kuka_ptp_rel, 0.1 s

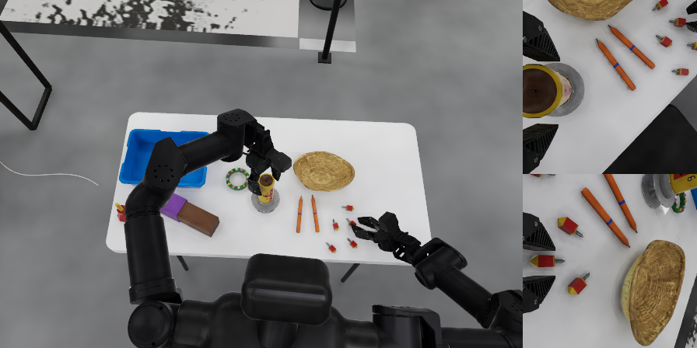R joints -12 -76 54 -100 -52 1 15, 421 -297 35, 49 51 -70, 72 -69 0, 31. L joints 82 159 64 -68 28 -2 -71, 482 46 172, -18 -18 -97, -75 66 1, 75. Camera -26 35 1298, 44 3 -90, 9 -100 1

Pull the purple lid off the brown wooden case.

R: PTP_REL {A1 0.11, A2 -0.64, A3 -0.07, A4 -0.43, A5 -0.32, A6 -0.14, A7 -0.03}
R: GRIP(32.1)
L: PTP_REL {A1 -0.11, A2 -0.03, A3 -0.04, A4 -0.25, A5 -0.02, A6 0.17, A7 0.08}
L: GRIP(78.4)
